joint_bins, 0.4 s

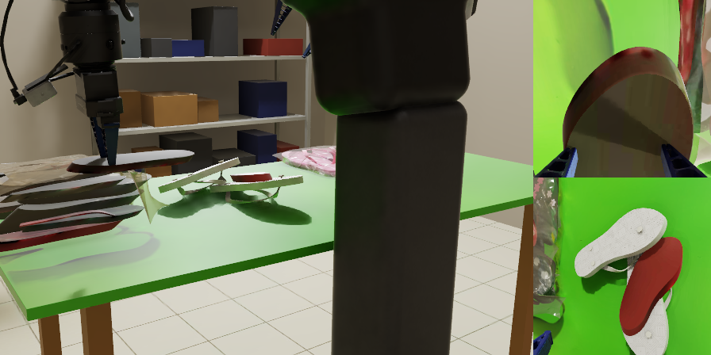R joints -40 -42 -6 -118 -73 108 -41, 393 -169 344, 34 45 -83, 0 -88 -48, 103. L joints -9 94 -27 -126 76 61 -31, 242 340 161, 5 -3 -100, 98 -17 5, 55. Camera -648 695 347, 77 -59 -23, -61 -79 0

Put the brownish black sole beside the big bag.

128 128 128 128 128 128 128 255 148 132 123 146 129 107 144 74
